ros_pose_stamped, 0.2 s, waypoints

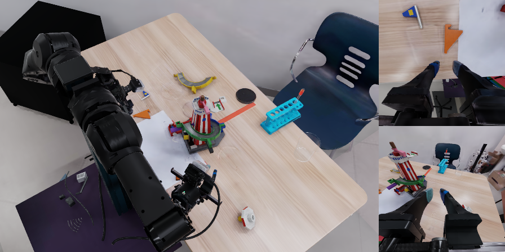R 226 -228 204, 92 30 -26, 31 -95 1, 15. L 171 211 54, 26 -2 -97, -10 -99 0, 29. Camera -98 -572 1094, 33 47 -82, 83 -56 1
right_pose: {position: {x: 0.2262, y: -0.2277, z: 0.2037}, orientation: {x: -0.784, y: -0.127, z: -0.601, w: 0.091}}
right_gripper: {position: 0.0153}
left_pose: {position: {x: 0.1706, y: 0.2109, z: 0.0536}, orientation: {x: 0.990, y: -0.051, z: 0.130, w: 0.005}}
left_gripper: {position: 0.0286}

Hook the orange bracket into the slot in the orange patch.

right_gripper: {position: 0.0148}
left_pose: {position: {x: 0.1763, y: 0.2081, z: 0.0353}, orientation: {x: 0.990, y: -0.051, z: 0.132, w: 0.009}}
left_gripper: {position: 0.0299}
